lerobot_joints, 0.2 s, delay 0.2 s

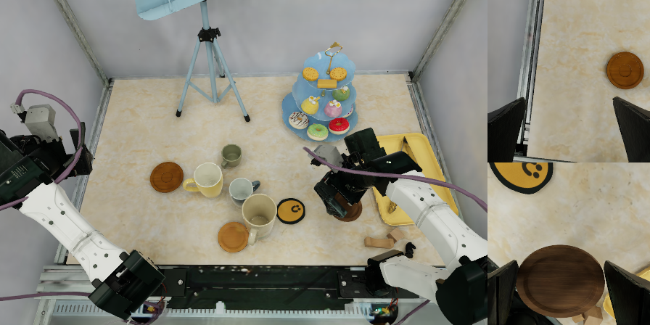R joints 20 64 53 -58 -14 -28, 198 -205 120, 23 36 -90, 77 -63 -5, 85. L joints 50 62 79 -63 35 29, 228 446 292, 81 8 -59, 10 -100 1, 89. Camera -160 12 950, 49 4 -87, 1 -100 -4
{"right_j1.pos": 19.9, "right_j2.pos": 63.9, "right_j3.pos": 52.6, "right_j4.pos": -57.5, "right_j5.pos": -14.3, "right_j6.pos": -27.8, "right_grip.pos": 95, "left_j1.pos": 49.5, "left_j2.pos": 61.5, "left_j3.pos": 79.3, "left_j4.pos": -63.4, "left_j5.pos": 35.3, "left_j6.pos": 29.1, "left_grip.pos": 99}

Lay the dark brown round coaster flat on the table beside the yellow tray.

{"right_j1.pos": 12.7, "right_j2.pos": 64.2, "right_j3.pos": 44.2, "right_j4.pos": -45.7, "right_j5.pos": -19.1, "right_j6.pos": -37.3, "right_grip.pos": 49, "left_j1.pos": 49.5, "left_j2.pos": 61.5, "left_j3.pos": 79.3, "left_j4.pos": -63.4, "left_j5.pos": 35.3, "left_j6.pos": 29.1, "left_grip.pos": 100}
